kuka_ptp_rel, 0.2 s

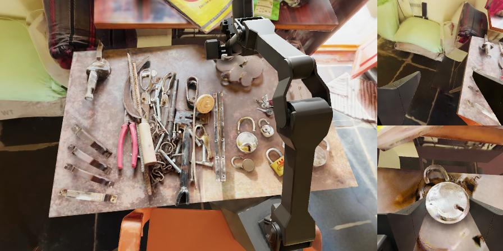R joints -15 142 117 -33 0 0, 579 -470 11, 51 -13 -85, -27 -96 -1, 59. L joints 0 71 75 -43 0 0, 360 314 277, 77 1 -64, 1 -100 0, 86. Camera 188 -131 564, 30 -15 -94, -41 -91 1

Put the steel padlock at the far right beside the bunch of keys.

R: PTP_REL {A1 0.06, A2 0.01, A3 0.09, A4 -0.14, A5 -0.18, A6 -0.07}
R: GRIP(18.0)
